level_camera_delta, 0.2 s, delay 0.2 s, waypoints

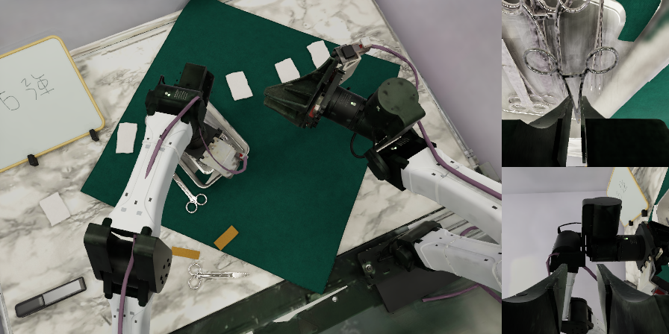R 40 526 249, -87 2 48, 1 100 -1, 34. L -148 737 233, -1 100 0, -52 -1 -85, 11. Camera 774, 0 97 22, 100 0 0

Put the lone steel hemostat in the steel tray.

R500500500500500500501 L500498498499499499489
